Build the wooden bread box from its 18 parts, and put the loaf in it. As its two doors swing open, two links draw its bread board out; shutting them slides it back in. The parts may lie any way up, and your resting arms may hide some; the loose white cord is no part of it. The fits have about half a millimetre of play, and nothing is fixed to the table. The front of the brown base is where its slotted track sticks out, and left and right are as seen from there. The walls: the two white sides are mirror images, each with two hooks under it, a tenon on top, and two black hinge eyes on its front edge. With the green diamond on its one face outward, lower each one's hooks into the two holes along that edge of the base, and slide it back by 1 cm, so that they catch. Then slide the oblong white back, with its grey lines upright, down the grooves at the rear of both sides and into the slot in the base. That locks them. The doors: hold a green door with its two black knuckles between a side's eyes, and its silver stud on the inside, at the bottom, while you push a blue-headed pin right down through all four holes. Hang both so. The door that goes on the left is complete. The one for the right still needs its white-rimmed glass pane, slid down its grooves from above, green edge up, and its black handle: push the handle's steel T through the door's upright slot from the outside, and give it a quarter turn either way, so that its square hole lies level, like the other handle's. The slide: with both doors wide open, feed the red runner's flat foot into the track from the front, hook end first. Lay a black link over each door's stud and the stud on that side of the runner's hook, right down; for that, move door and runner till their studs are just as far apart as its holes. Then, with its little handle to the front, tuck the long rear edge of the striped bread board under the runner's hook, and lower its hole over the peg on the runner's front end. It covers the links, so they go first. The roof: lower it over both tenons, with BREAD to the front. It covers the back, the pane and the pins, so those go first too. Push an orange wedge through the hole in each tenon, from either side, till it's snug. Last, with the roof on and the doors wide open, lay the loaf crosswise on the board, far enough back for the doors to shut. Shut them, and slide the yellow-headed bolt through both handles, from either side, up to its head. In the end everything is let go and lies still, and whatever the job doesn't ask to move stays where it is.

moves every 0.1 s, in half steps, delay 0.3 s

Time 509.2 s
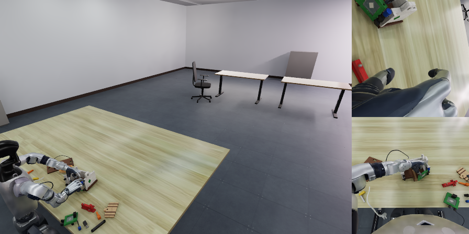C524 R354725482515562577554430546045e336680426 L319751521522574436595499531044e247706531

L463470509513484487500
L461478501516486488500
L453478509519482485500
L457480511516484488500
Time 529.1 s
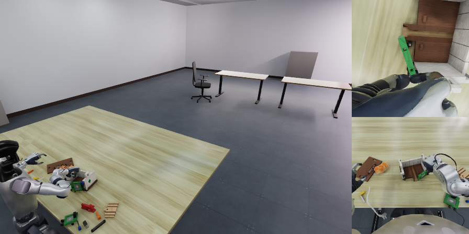C524 R322741519502599511523489597000e341713461 L250725549561561551522426563044e204683511

R500508500
R500514500
R500520500
R502522499
R502522499
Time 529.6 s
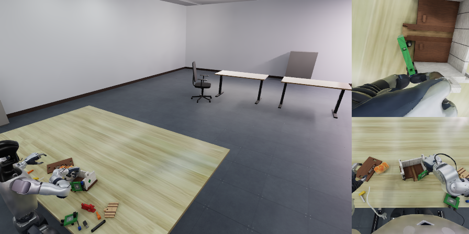C524 R322742519503599511523489597000e341713461 L250725549561561551522426563044e204683511

R500522500
R500522500
R500522500
R500522500
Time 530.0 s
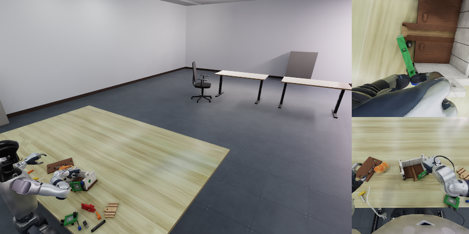C524 R323745519503599511523489597000e340715460 L250725549561561551522426563044e204683511

R499524498
R498524497
R498524497
R499524498
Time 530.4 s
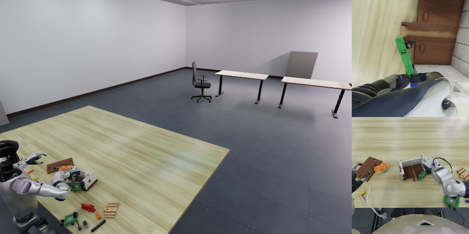C524 R323748519503599511523488597000e339717459 L250725549561561551522426563044e204683511

R499522498
R499518498
R498518497
R498520497
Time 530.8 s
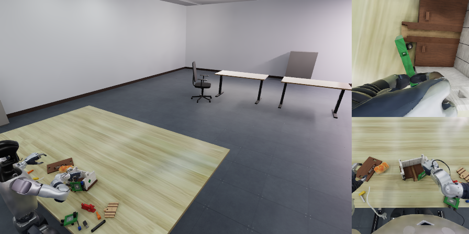C524 R323751519503599512523488597000e338718458 L250725549561561551522426563044e204683511

R496518498
R496512498
R497510495
R496510493
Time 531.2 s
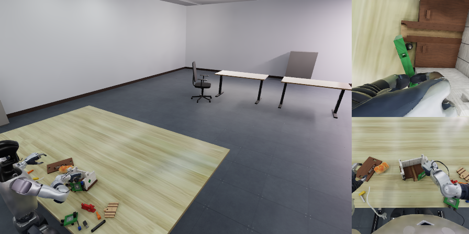C524 R323754519504599512523487596000e338720458 L250725549561561551522426563045e204683511

R496508493
R497508492
R498508494
R497508495
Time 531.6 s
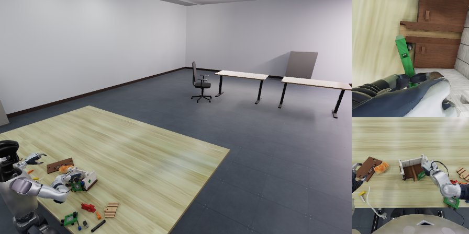C524 R323754520504599513523487596000e338720458 L250725549561561551522426563045e204683511

R497506495
R498506494
R498506497
R498504497
R498504497
R498504497
R499504498
R499504498
R499504498
R499504498
R498504497
R499504498
R499504498
R499486498
R497468499
R499450498503500501500
R502434506511500498500
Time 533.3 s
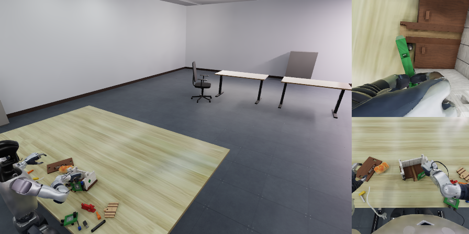C524 R323754520503599512523487596000e338720458 L250725549561561551522426563045e204683511

R528416506524506497540
R545404504534510497540
R564394497542514499531
R568390495548514500510
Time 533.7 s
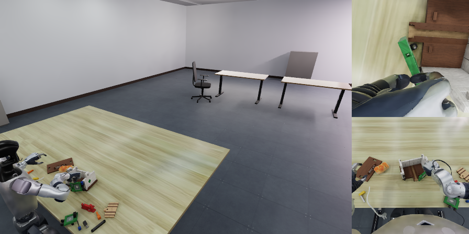C524 R323750517501600507524493597006e340717457 L250725549561561551522426563045e204683511

R570394486551514498505
R566398481551514498500
R560410471553514497500
R554416466553514497500
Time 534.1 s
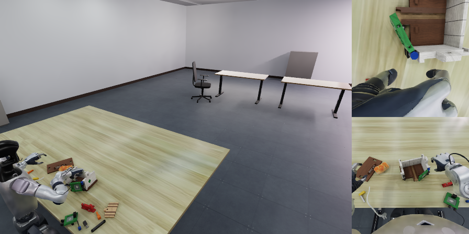C524 R334737513503597523533477592040e343711447 L250725549561561551522426563045e204683511

R536434479542508495500
R533440474543508494500
R534450460545512493500
R531458463536510493500e468496439
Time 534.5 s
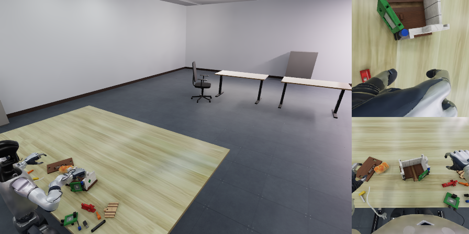C524 R345728505504589545544458580040e340707430 L250725549561561551522426563045e204683511

R527450468540508489500e462506444
R526458462542508487500
R531470452536512486500
R525464465535508485500
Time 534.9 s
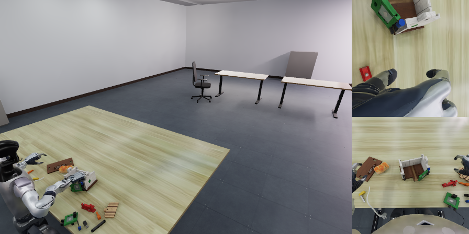C524 R348727497504581558550448569040e334705419 L250725549561561551522426563045e204683511

R520470473526506486500
R517480475520504487500
R513482480517502489500
R513486482514502489500
